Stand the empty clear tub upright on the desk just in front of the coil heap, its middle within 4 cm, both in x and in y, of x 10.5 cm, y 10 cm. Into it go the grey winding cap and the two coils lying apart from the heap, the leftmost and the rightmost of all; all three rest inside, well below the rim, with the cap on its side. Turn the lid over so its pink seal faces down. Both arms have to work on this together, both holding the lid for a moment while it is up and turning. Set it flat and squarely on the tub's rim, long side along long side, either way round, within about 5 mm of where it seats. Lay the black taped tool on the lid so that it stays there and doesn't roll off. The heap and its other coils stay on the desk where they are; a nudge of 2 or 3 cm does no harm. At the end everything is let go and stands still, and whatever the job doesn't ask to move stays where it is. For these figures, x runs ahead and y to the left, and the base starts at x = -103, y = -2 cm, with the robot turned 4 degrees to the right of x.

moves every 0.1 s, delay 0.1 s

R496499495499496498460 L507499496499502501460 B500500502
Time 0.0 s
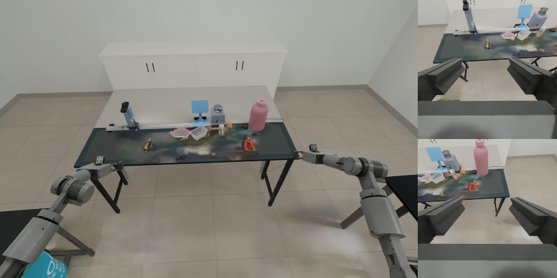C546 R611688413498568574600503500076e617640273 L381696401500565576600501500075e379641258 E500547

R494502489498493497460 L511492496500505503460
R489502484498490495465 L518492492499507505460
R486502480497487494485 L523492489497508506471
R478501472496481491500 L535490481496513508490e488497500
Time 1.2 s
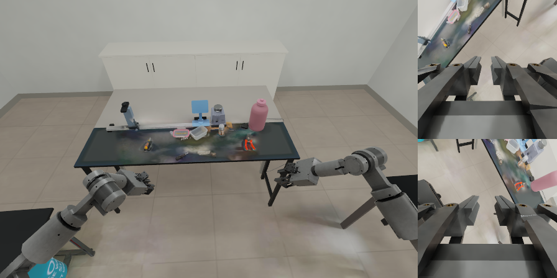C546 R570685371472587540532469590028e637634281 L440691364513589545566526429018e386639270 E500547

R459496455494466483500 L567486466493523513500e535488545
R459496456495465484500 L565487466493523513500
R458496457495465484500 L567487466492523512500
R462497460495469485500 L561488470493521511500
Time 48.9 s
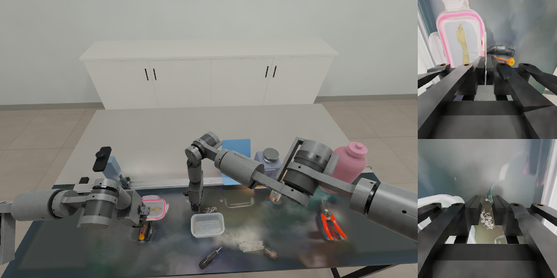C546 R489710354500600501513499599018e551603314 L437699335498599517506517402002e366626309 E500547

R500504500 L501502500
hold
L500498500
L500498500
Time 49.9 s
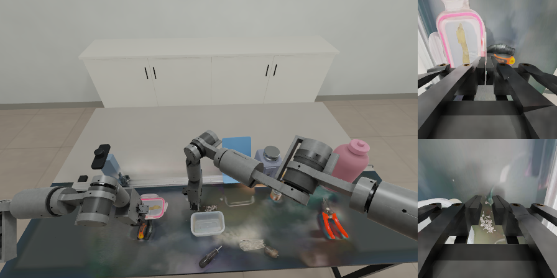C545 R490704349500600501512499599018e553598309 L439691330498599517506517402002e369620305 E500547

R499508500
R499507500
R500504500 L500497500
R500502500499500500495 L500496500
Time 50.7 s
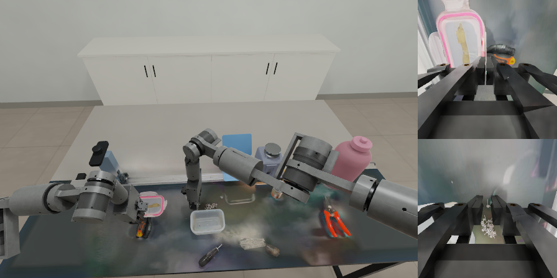C546 R486702348500600500513500599013e549597310 L435687331498599517505517402002e365620307 E500547

R500500501500500500495e502495500 Le498493497
R499500501501500500495 L499496500e499493498
R500500500500500500495 L499497500e499495498
Re501495501 Le500496497
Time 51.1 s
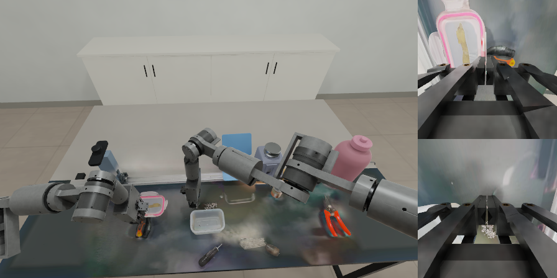C546 R485705352499600500514500599003e548601312 L435690334499599517504517401002e365623311 E500547

Le500496497
Le500495497
R499492500500500500508 Le500495497
R500485500 Le499495497
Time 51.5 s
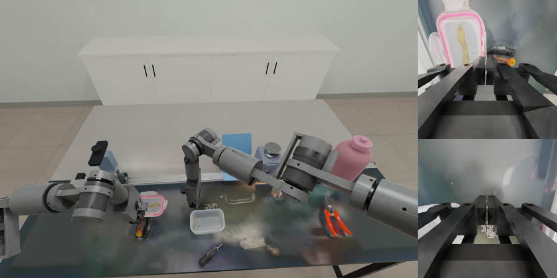C546 R485704352500600501514499599003e548600313 L435689334499599517504517402002e365623311 E500547

R500472500
R501463500
R501469501
R501479501
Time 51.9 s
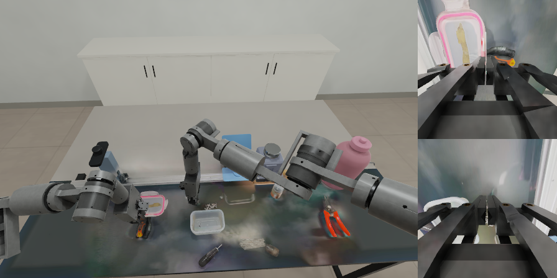C546 R485689349499600501512499599003e551598312 L436686331499599517505517402002e365620307 E500547

R500490500
R500497500
hold
hold
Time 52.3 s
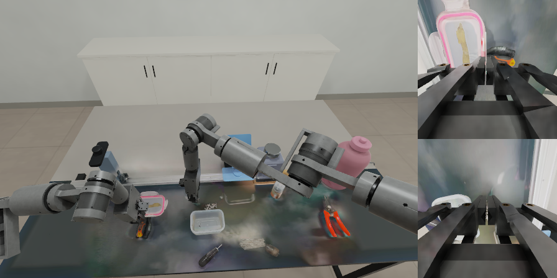C546 R486687348500600500513500599003e553599313 L436687331499599517506517402002e365620307 E500547

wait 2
R502499493
R504499486
R508500472
R512499460
R512505459
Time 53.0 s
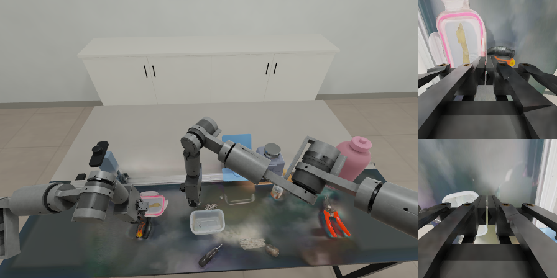C546 R487686340499600501513499599003e557604311 L436687331499599517506517402002e365620307 E500547

R511509464
R507521477
R504532489e504515484
R502528496
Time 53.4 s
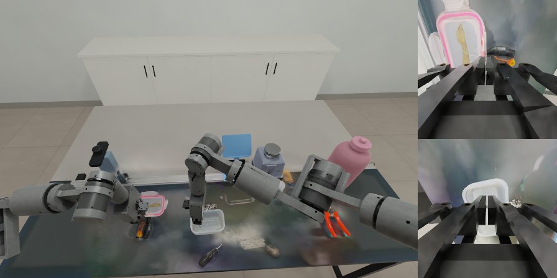C546 R491692328499600501513499599003e562614305 L436687331499599517506517402002e365620307 E500547

R500520498
R499509500
hold
hold
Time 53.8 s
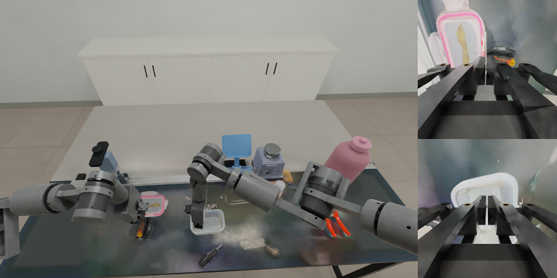C546 R491699328499600500514500599003e562616302 L436687331499599517506517402002e365620307 E500547

hold
R500500500500500500518
R500500500500500500518
R500499500500500500514
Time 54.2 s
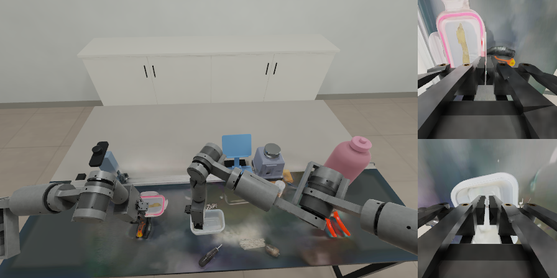C546 R491699328499600500513500599012e562616302 L436687331499599517506517402002e365620307 E500547

hold
hold
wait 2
R500493500
R500487500
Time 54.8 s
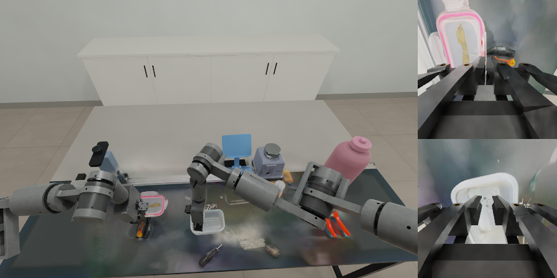C546 R491699328499600500513500599019e562616303 L436687331499599517506517402002e365620307 E500547

R501476500
R501466500
R510472497500502500525
R518481494500503500525
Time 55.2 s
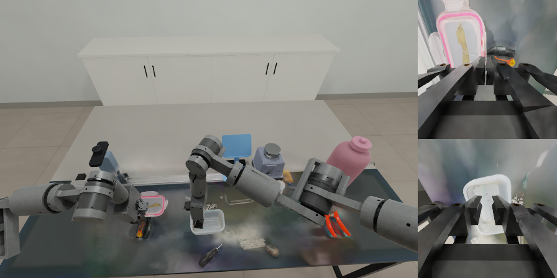C546 R492689327500600501514499599022e563615304 L436687331499599517506517402002e365620307 E500547

R534492489500506500518
R545499485500508500500
R553503482500509500500
R556503481500510500500
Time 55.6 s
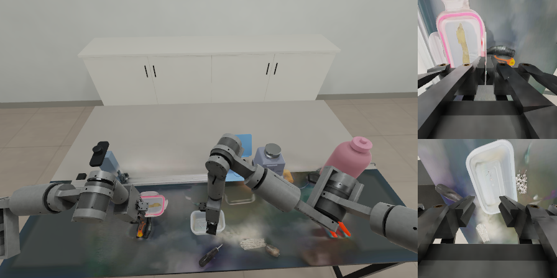C546 R507685322499600501523499597043e575622303 L436687331499599517506517402002e365620307 E500547

R558503480500510499500e549522488
R557502480500509499500e548519486
R557502480499509500500
R558502480499510500500
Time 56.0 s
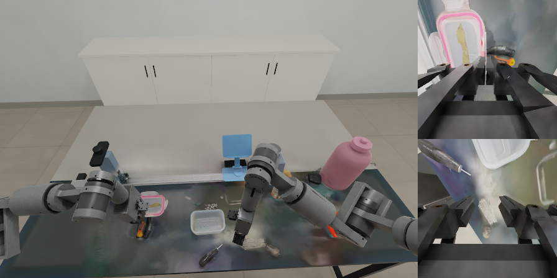C546 R530686314499600501537499593043e595632296 L436687331499599517506517402002e365620307 E500547

R556502481500510500500
R553502482500509500500
R542507485500507499500
R531512489500505499500
